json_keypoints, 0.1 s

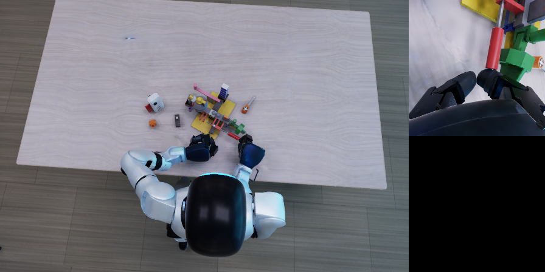R 231 -119 32, 52 21 -83, 85 -24 47, 0, tips -14 88 123, -12 94 121, -51 51 54. L 244 22 57, 84 -28 -46, -32 -95 0, 27, tips 3 64 127, 3 98 131, 43 43 56. Camera 31 27 996, 23 1 -97, 3 -100 0
{"right": {"points": [168.5, -143.5, 131.1, 222.4, -116.2, 26.9, 239.4, -121.0, 36.3], "thumb": [-13.6, 87.5, 122.7], "index": [-12.3, 93.5, 121.5], "middle": [-51.3, 50.9, 53.5]}, "left": {"points": [142.6, 55.7, 112.0, 236.4, -0.5, 57.2, 251.4, 44.3, 57.2], "thumb": [2.7, 63.8, 126.8], "index": [3.2, 98.0, 131.4], "middle": [42.7, 42.5, 56.4]}}

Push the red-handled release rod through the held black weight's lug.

{"right": {"points": [168.5, -143.2, 131.1, 222.4, -116.2, 26.9, 239.4, -121.0, 36.3], "thumb": [-13.6, 87.9, 122.5], "index": [-12.3, 93.8, 121.6], "middle": [-51.3, 50.9, 53.4]}, "left": {"points": [141.9, 58.6, 119.1, 235.4, 4.4, 60.8, 247.1, 55.2, 55.9], "thumb": [2.7, 64.0, 126.7], "index": [3.0, 97.5, 131.2], "middle": [42.7, 42.5, 56.3]}}
